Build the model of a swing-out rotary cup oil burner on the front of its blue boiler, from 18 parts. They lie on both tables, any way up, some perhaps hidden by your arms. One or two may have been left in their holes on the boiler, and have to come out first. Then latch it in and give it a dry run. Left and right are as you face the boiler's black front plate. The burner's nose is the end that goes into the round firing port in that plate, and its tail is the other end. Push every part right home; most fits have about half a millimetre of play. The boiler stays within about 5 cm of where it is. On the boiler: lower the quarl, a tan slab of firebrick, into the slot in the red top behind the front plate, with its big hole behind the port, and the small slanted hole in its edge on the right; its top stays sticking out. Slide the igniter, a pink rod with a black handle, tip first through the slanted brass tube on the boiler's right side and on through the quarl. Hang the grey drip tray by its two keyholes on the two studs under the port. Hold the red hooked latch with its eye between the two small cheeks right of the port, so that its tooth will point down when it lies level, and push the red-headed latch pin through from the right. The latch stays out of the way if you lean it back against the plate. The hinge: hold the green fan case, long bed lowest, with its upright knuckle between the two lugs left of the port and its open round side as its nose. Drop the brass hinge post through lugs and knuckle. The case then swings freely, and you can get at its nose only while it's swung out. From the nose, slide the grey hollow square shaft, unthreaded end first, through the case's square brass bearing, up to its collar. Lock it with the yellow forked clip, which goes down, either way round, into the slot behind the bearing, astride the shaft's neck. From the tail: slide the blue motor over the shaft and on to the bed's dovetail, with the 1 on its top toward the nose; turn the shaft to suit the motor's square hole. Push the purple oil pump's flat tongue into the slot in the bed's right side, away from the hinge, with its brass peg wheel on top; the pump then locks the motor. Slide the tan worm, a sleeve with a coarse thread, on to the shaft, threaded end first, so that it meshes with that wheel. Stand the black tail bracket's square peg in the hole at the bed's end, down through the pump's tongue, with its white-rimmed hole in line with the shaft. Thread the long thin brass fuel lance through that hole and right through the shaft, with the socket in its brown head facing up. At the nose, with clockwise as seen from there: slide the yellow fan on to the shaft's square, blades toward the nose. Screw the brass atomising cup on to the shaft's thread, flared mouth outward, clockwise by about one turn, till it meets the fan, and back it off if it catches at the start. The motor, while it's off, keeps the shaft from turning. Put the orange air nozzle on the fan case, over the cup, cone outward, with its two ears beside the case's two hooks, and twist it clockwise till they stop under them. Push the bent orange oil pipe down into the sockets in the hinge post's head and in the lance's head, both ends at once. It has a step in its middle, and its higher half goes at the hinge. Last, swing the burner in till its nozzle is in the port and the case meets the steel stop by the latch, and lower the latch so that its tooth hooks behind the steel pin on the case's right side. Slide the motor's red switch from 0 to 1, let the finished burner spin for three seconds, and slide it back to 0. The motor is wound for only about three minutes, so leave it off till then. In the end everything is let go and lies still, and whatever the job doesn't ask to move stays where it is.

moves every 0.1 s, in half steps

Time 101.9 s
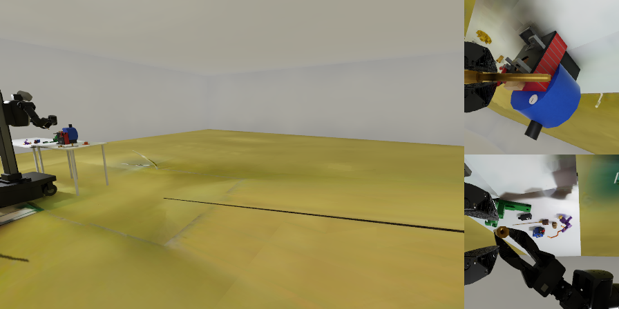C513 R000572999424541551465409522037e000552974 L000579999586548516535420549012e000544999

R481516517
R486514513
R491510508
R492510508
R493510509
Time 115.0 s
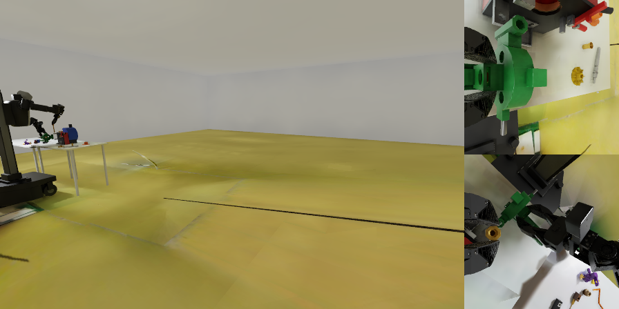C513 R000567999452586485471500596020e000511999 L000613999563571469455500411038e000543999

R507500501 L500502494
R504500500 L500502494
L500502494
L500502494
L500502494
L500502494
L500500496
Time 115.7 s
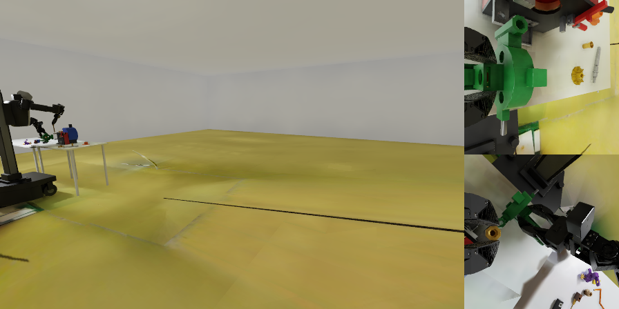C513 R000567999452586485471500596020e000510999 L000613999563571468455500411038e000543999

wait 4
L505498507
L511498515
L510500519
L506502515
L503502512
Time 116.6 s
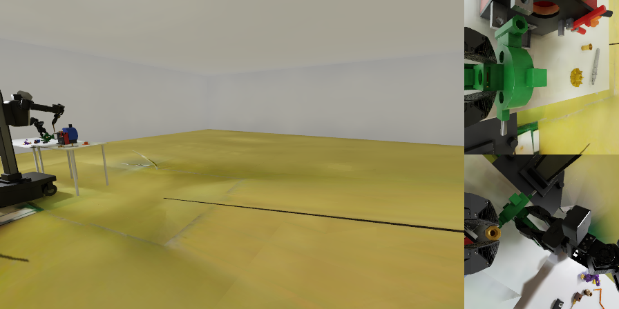C513 R000567999452587485471500596020e000510999 L000613999563571468455499411038e000544999

L503502512
L503502512
L503500512
L506500515
L508502518
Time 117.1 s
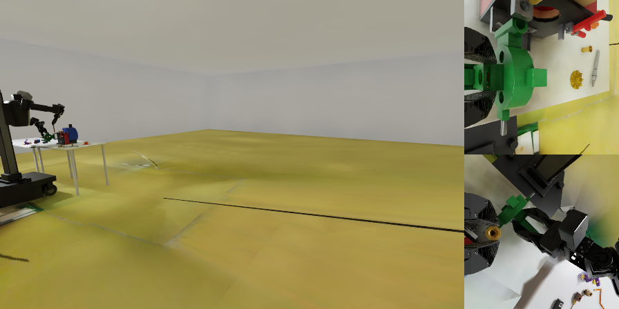C513 R000567999452587485471500596020e000510999 L000613999563571468455499411038e000544999

L508502518
L503502512
L505500511
L505502513
L507500517
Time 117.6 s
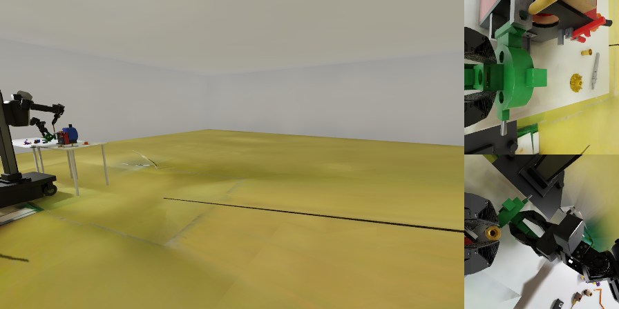C513 R000567999452587485471500596020e000510999 L000613999563571468455499411038e000545999

L504502514
L501502508
L500502504
hold
hold
hold
hold
hold
L498500501
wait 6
R500500500499498503490
R500500500499494507490
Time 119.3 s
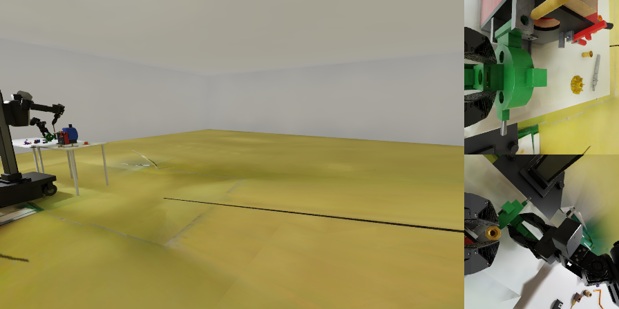C513 R000567999452586485470500595020e000510999 L000613999563571468455500411038e000545999

R498508501498496505490
R498518501
R496514500
R497510499
R496508502
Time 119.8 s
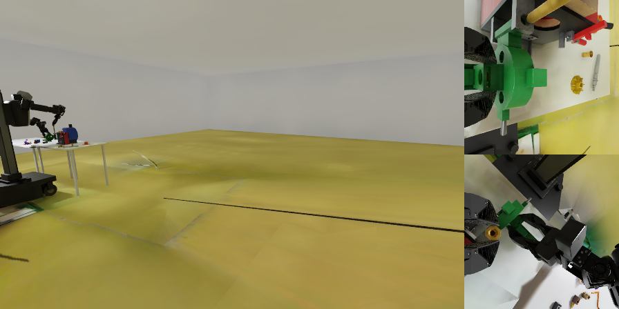C513 R000569999451585483469501595020e000512999 L000613999563571468455500411038e000545999

R496510502
R496510502
R497510499
R497512499e502494499
R498516501e502496499
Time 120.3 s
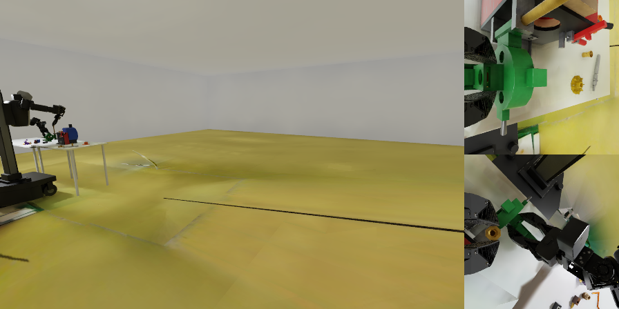C513 R000571999450585483468500595020e000512999 L000613999563571468455500411038e000545999

R502516499
R500510500
R500506500
hold
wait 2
R500504500500500500508
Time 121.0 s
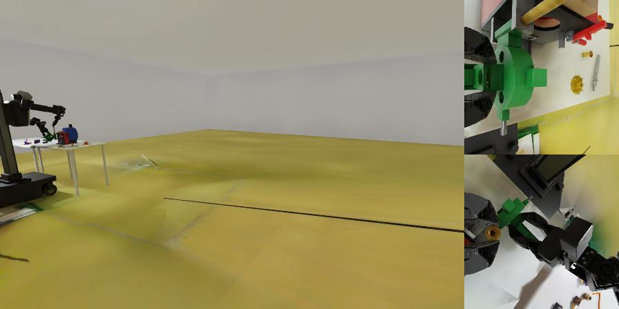C513 R000573999450585483468500595020e000512999 L000613999563571468455500411038e000545999

R500506500
R500510500
R500510500
R497510499
R497510499
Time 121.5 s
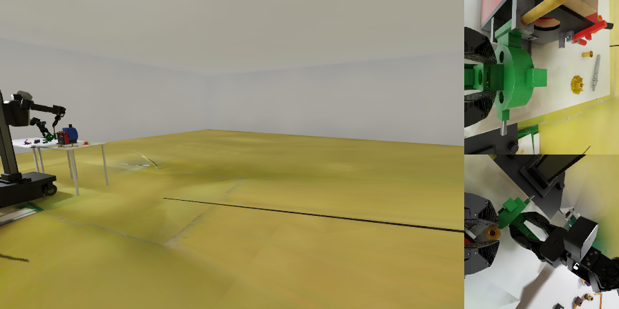C513 R000574999450585483469500595020e000513999 L000613999563571468455500411038e000545999

R497512499
R497514499
R497510499
R497504499
hold
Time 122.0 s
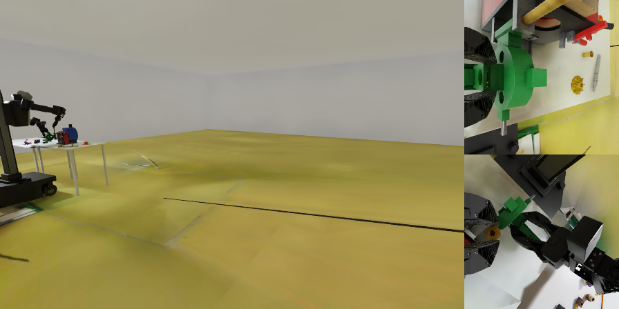C513 R000577999450585483469500595020e000514999 L000613999563571468455500411038e000545999

hold
R497516499
R497532499
R500540500
R502540499
R500540500
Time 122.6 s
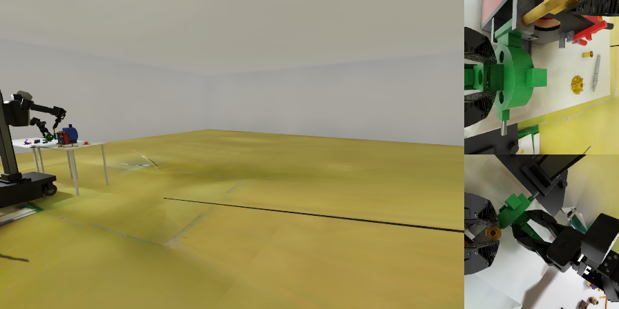C513 R000584999450585483468500595020e000517999 L000613999563571468455500411038e000545999

R500540500
R500532500
R500526500
R500518500
R500512500
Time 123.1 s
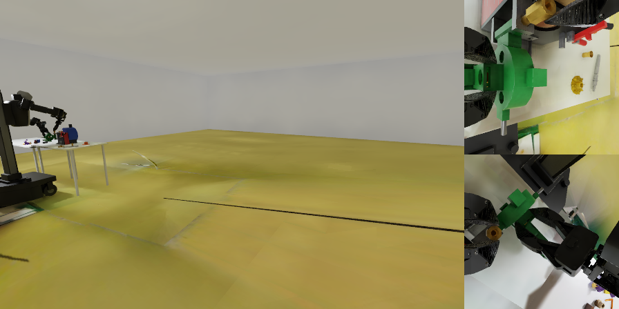C513 R000591999450585483468500595020e000520999 L000613999563571468455500411038e000545999

R500508500
R500508500
R500510500
R500510500
R500514500
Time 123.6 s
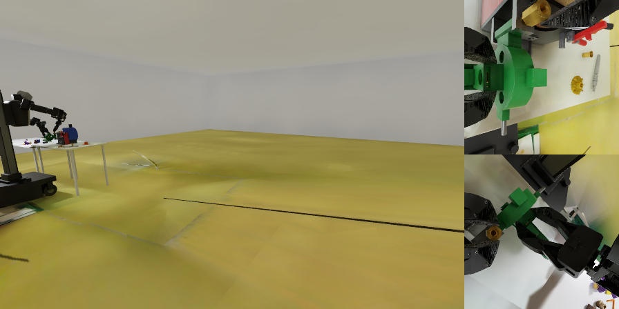C513 R000593999450585483468500595020e000521999 L000613999563571468455500411038e000545999

R500516500
R500518500
R500516500
R500516500
R500514500e496516495
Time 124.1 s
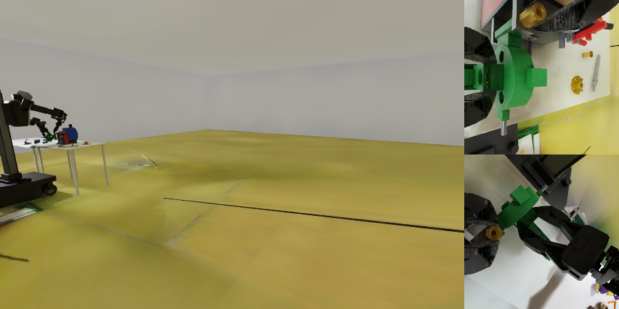C513 R000596999450585483468500595020e000522999 L000613999563571468455500411038e000545999

R500512500e496514495
R500512500
R500510500
R500506500
R500506500
R500506500
R500506500
R500506500
R500506500
R500506500
R500506500
R500506500
R500506500
R500506500
R500506500
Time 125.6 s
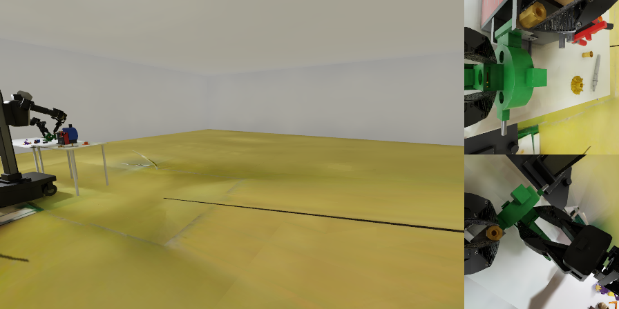C513 R000597999450585483468500595020e000524999 L000613999563571468455500411038e000545999

R500506500500502500514
R500506500500502500512
R500502500500500500509
hold
hold
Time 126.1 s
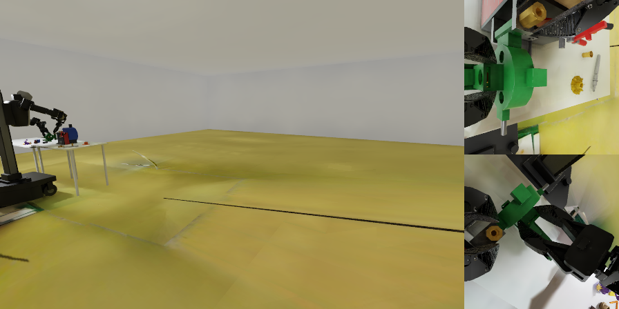C513 R000598999450585483469500595031e000524999 L000613999563571468455500411038e000545999

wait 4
R512480503
R523460508
R529448512
R529448512
R531438522506508519500
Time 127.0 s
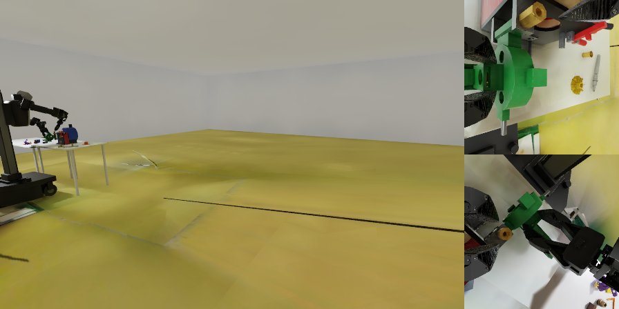C513 R000590999450585483468501595031e000521999 L000613999563571468455500411038e000545999

R536428533511516537500
R560438529514528544500
R565446520515534550500
R581464501512540549511
R586478488509544548511
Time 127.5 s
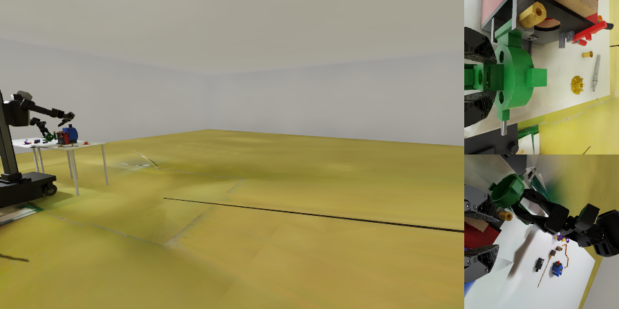C513 R000573999417555512500478598036e000524999 L000613999563571468455500411038e000545999

R593496467508548544508e522536382
R596508455506550541500e515530376
R595520438504552540500
R595530427500552537500
R592546415496552532500
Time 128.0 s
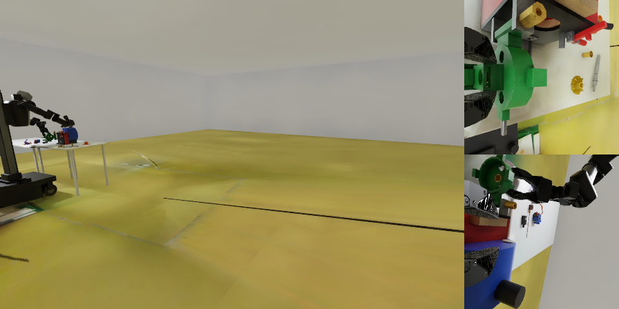C513 R000574999419521555551481584041e000528981 L000613999563571468455500411038e000545999

R589550412496554528500
R580556407495552524500
R574562403492550523500
R571568401490552522500
R570572399488552518500e479502439
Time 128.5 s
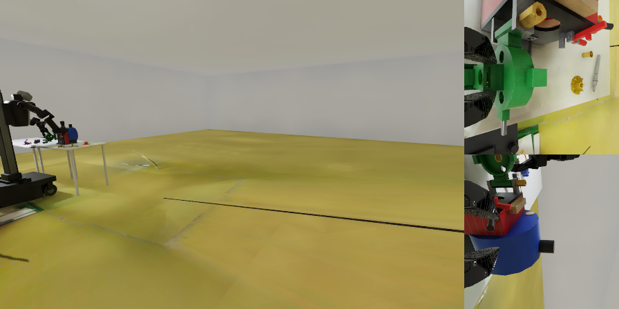C513 R000587999451508587587498549041e000525962 L000613999563571468455500411038e000545999

R564576399489552515500e475510446
R563572402491554515500
R553578399488554512500
R549580399485554511500
R540582399484556509500
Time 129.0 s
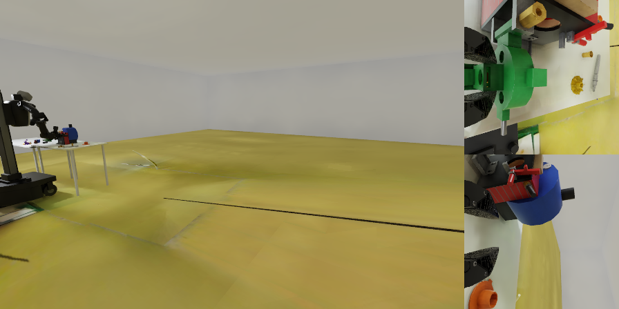C513 R000604999499513599600509499041e000530951 L000613999563571468455500411038e000545999

R538584399485558506500
R526586402484558504500e440542456
R520588405484560503500e432544457
R514578416485556500500
R506572428486550497500
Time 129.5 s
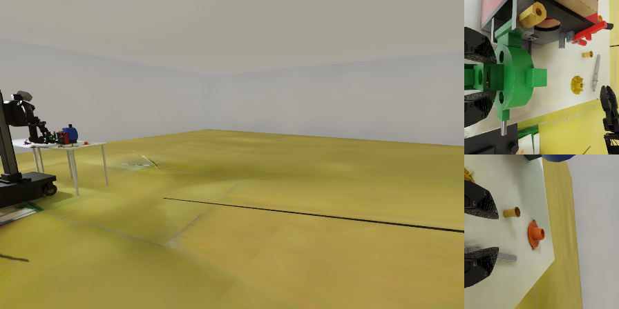C513 R000626999549526583585507448041e000540942 L000613999563571468455500411038e000545999

R497558447490540496500
R490550456490532496500
R496534469494522496500
R498524479497514499500e463520494
R502510490497508499500e480508493
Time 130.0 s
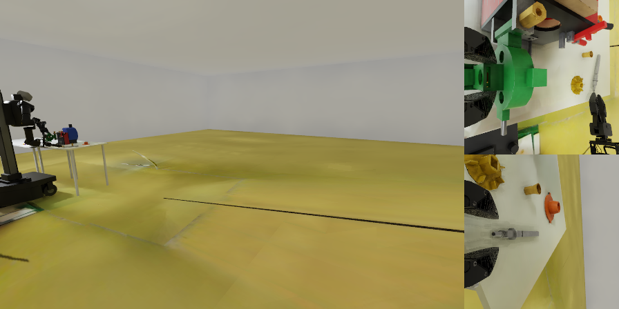C513 R000636999566530569572501430041e000548941 L000613999563571468455500411038e000545999

R503502497
R504498500
hold
hold
R519506520
R538514538
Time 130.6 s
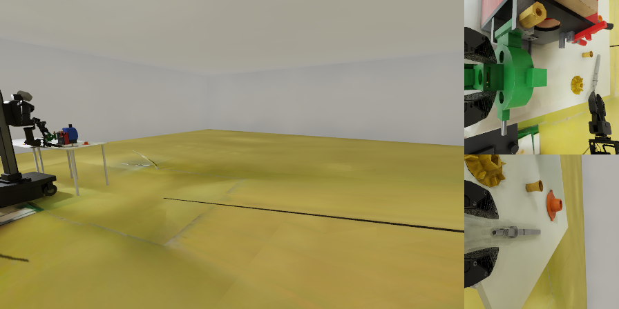C513 R000637999567531568571501430041e000548941 L000613999563571468455500411038e000545999

R543512545
R539512540
R528510530
R520504522
R512504512
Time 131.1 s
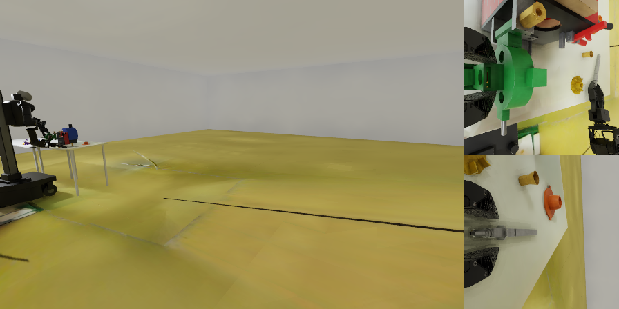C513 R000640999567530568571501430041e000551946 L000613999563571468455500411038e000545999

R508502508
R504502505499498498460
R502500504499498498460
R501500502500500500469
R500500500500500500487
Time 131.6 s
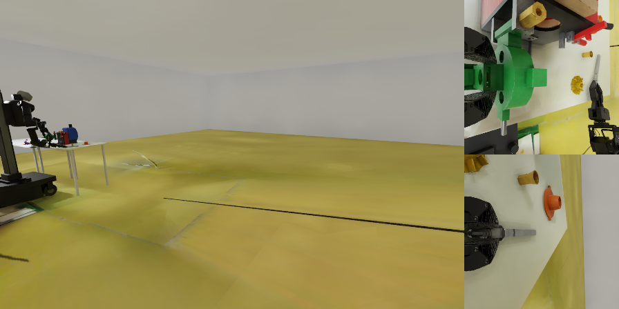C513 R000640999567530568572500430014e000551946 L000613999563571468455500411038e000545999

R500500500500500500487
R500500500500500500487
R501494502
R501486502
R500462500
R500444500
R498436501
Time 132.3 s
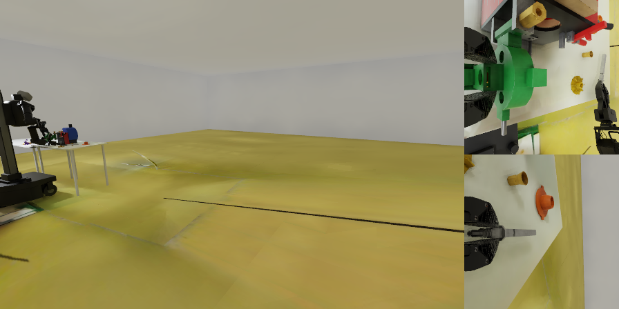C513 R000633999567530568571499430014e000546944 L000613999563571468455500411038e000545999

R496436502e535446474
R496462502e516468482
R500488500
hold
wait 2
R480488498500492500490
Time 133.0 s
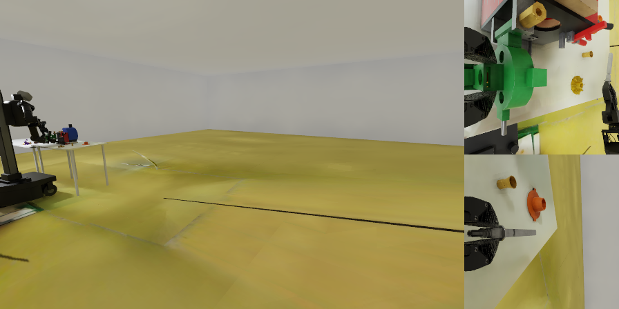C513 R000625999566530569572500431014e000538940 L000613999563571468455500411038e000545999

R461478495500482500490
R432470494501468502490
R412468496501458502490
R397466502501448502490
R390462507500440500490
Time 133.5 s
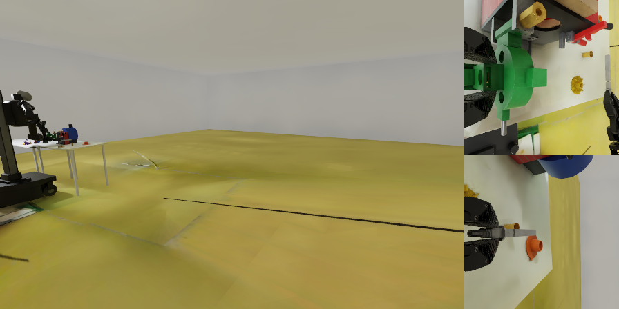C513 R000617999537529588592501461014e000530939 L000613999563571468455500411038e000545999

R396466516502438499490
R401470522503440501490e530468514
R411478536502440499490
R419480545502440499490
R429484558503440501490
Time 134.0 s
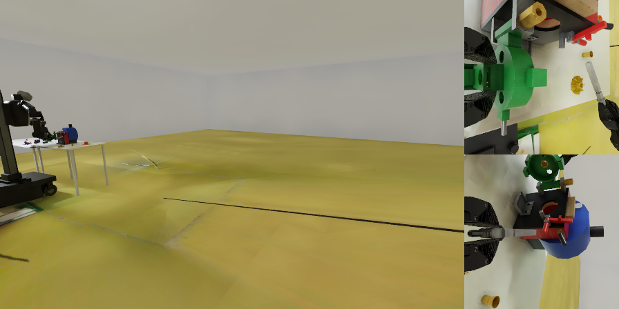C513 R000611999482528594598502518014e000524944 L000613999563571468455500411038e000545999

R435490567503440501490
R444494578504442498490
R453496585506442500490
R460500591506444500490
R464502595506446500490
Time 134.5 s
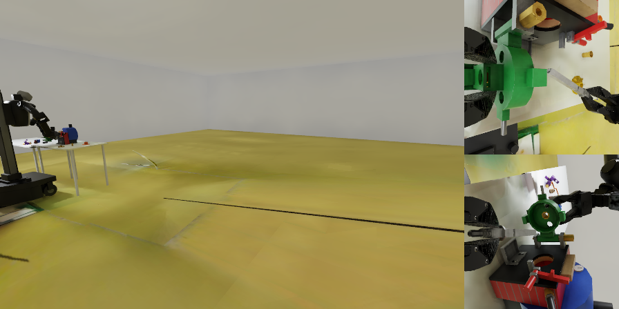C513 R000613999434527570574503568014e000532955 L000613999563571468455500411038e000545999

R467498586506450500490
R469498576508454499490
R472502557506460500490e475562574
R476502547504468500490e474550567
R478498535502486499490
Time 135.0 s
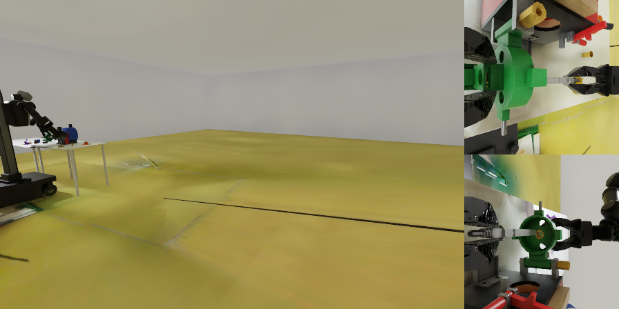C513 R000614999413525543545501590014e000546972 L000613999563571468455500411038e000545999

R475496528
R481498510
R493498503
hold
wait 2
R500496500
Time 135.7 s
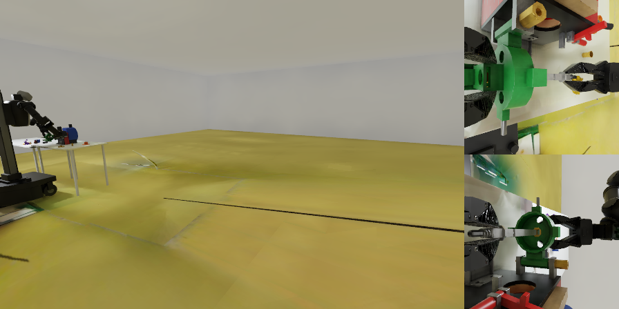C513 R000613999413525543544500590014e000547973 L000613999563571468455500411038e000545999

R499492498
R493494503
R485498506
R486500504
R490500502
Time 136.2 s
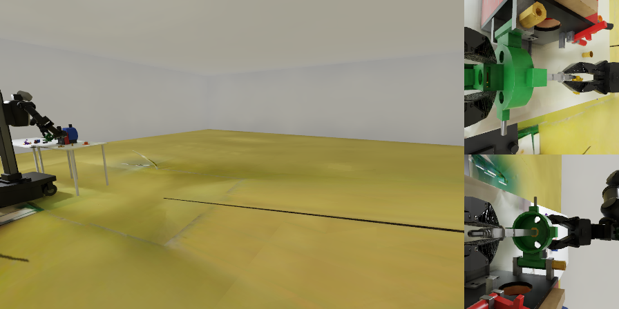C513 R000613999413525543544500590014e000546973 L000613999563571468455500411038e000545999

R493500503
R491498504
R491498504
R491500504
R489500505
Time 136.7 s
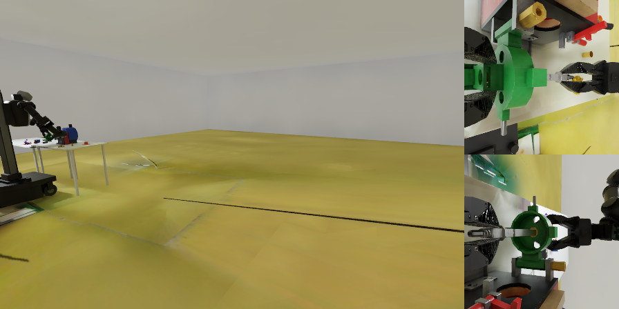C513 R000613999413525543544500590014e000547973 L000613999563571468455500411038e000545999

R487498505
R487498505
R493498503
R496498502
hold
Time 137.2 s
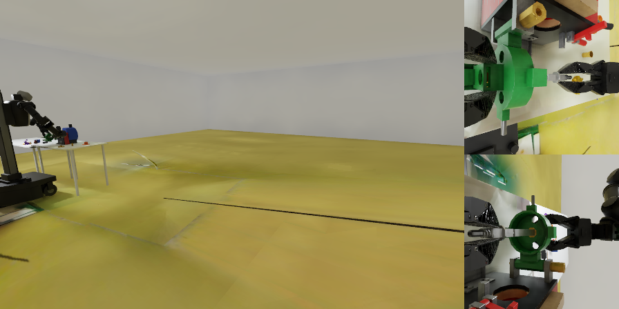C513 R000613999413525543544500590014e000547973 L000613999563571468455500411038e000545999

hold
R493500503500500500508
R485500506
R487498505
R489498505
R492500506
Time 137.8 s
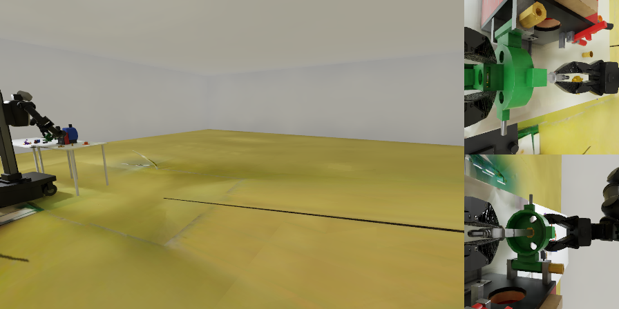C513 R000613999413525543544500590014e000547974 L000613999563571468455500411038e000545999

R492500506
R493500503
R493500503
R491500504
R491500504
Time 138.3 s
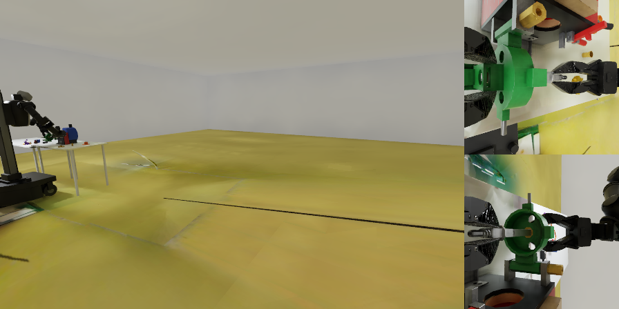C513 R000613999413525543544500590014e000548974 L000613999563571468455500411038e000545999

R491500504
R491500504
R491500504
R493500503
R494500502
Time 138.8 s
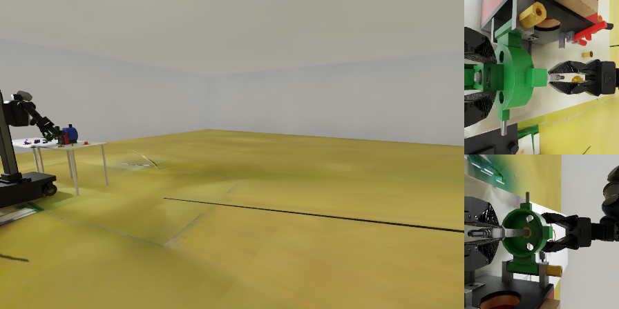C513 R000612999413525543544500590014e000548974 L000613999563571468455500411038e000545999

R496500502
hold
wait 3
R486500508
R471500514
R464500517
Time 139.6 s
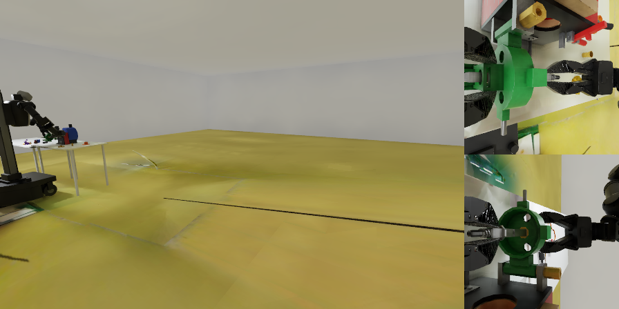C513 R000613999413525543544500590014e000549975 L000613999563571468455500411038e000545999

R466500517
R466498517
R464498517
R464498517
R466500517
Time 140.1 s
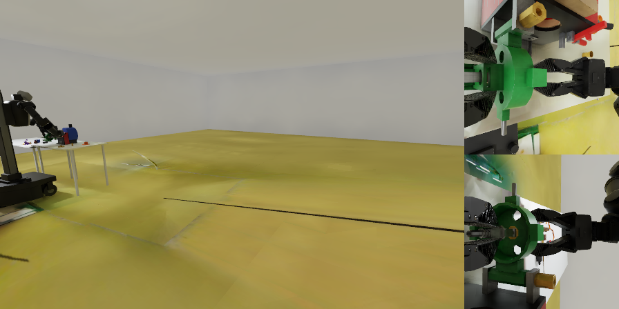C513 R000613999413525543544500590014e000551977 L000613999563571468455500411038e000545999

R481500510
R484500509
R484500509
R482500510
R486500508
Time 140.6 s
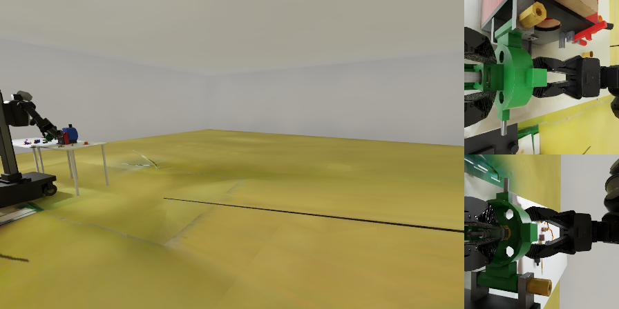C513 R000613999413525543544500590014e000553979 L000613999563571468455500411038e000545999

R488500507
R488500507
R488500507
R490500507
R493500503
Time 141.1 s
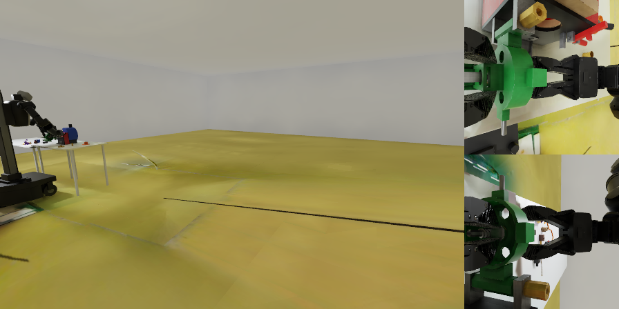C513 R000613999413525542544500590014e000553980 L000613999563571468455500411038e000545999

R494500502
R494500502
R494500502
R494500502
R494500502
R494500502
R494500502
R494500502
R494500502
R494500502
R494500502
R494500502
R496500502500500500490 L501498497500500500514
R500498500 L501498497500500500512
L500500500500500500510
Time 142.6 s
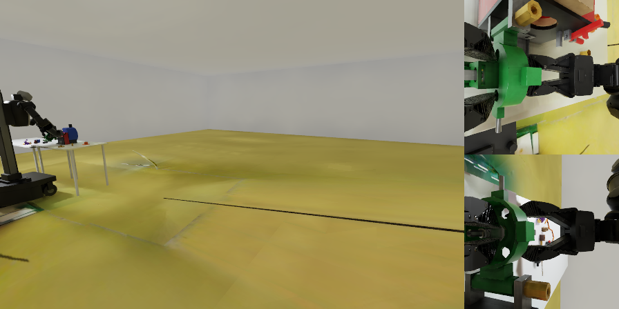C513 R000613999413526542544500590014e000553980 L000612999563570467454500411047e000545999

L496506506
L480490515
L466476523
L457470531
L453474533503496503500
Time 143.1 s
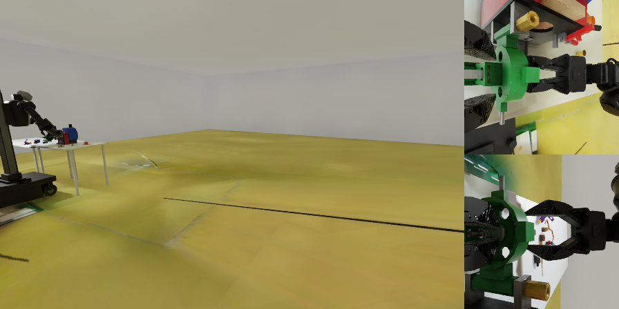C513 R000613999413526542544500590014e000553980 L000605999564569466454500411049e000540999

L438470537505492513500
L421470540508488523500
L402472546511488526506
L383482552511488526506
L372494552510486528500
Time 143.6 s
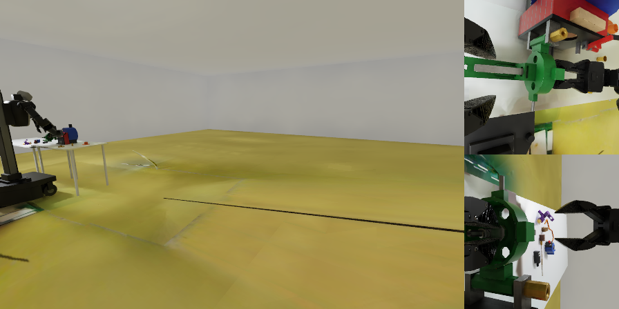C513 R000613999413526542544501590014e000553980 L000598999554580474461496408053e000525999

L369502549508486529500
L371508548510488528500
L368512552510488528500
L368516547509486527500
L367520550510486528500
